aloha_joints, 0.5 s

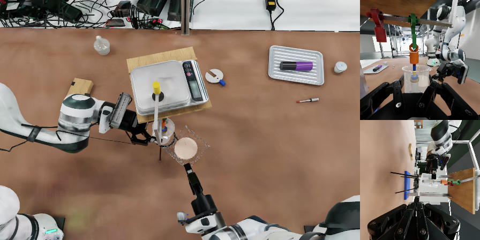R joints 103 30 -11 -137 -107 100 78, 229 -14 132, 92 39 -3, 1 4 100, 2. L joints 48 69 -78 -140 -54 157 143, 337 73 202, -24 -97 -9, -97 24 0, 68. Camera 3 0 1023, 42 2 -91, 3 -100 -1
[0.837, 1.211, -1.361, -2.449, -0.935, 2.742, 2.504, 0.78, 1.798, 0.525, -0.189, -2.397, -1.868, 1.744, 1.355, 0.03]

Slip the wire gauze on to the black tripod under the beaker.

[0.838, 1.308, -1.324, -2.422, -0.918, 2.715, 2.568, 0.31, 1.798, 0.525, -0.186, -2.398, -1.869, 1.744, 1.360, 0.00]
